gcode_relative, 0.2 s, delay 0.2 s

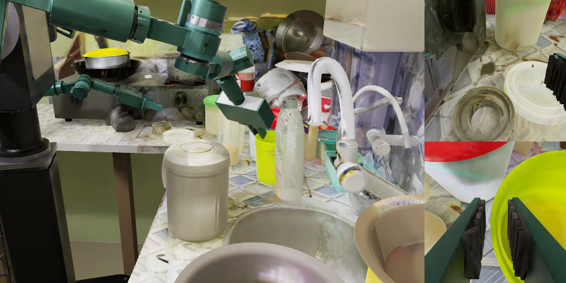R 623 -8 138, 55 38 -74, 57 -82 0, 17. L 355 468 120, 93 -1 -38, 0 -100 1, 80. Camera 233 -1014 503, 22 91 -35, 97 -23 0

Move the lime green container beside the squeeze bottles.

T1 G91 G1 X-2.1 Y-0.1 Z4.2 A-0.1 B-0.1 C0.1 S0.0
